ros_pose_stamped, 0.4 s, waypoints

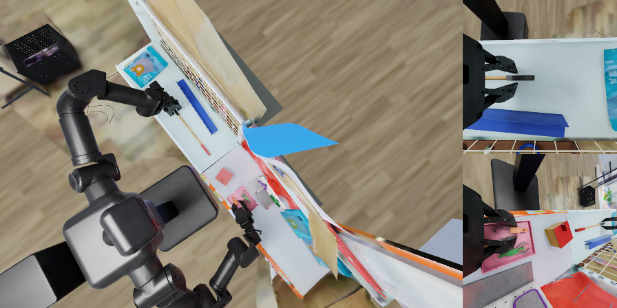R 362 -198 23, 4 57 -82, 100 -7 0, 25. L 354 472 16, 0 8 -100, 100 8 0, 28. Camera 418 -52 1194, 6 10 -99, 84 -55 0
right_pose: {position: {x: 0.3618, y: -0.1983, z: 0.0226}, orientation: {x: -0.697, y: -0.652, z: -0.219, w: 0.204}}
right_gripper: {position: 0.0252}
left_pose: {position: {x: 0.3542, y: 0.4717, z: 0.0159}, orientation: {x: -0.676, y: -0.736, z: -0.030, w: 0.030}}
left_gripper: {position: 0.0282}

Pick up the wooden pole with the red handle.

right_pose: {position: {x: 0.3619, y: -0.1987, z: 0.0159}, orientation: {x: -0.692, y: -0.657, z: -0.218, w: 0.206}}
right_gripper: {position: 0.0251}
left_pose: {position: {x: 0.3534, y: 0.4715, z: 0.0147}, orientation: {x: -0.678, y: -0.734, z: -0.029, w: 0.031}}
left_gripper: {position: 0.0000}
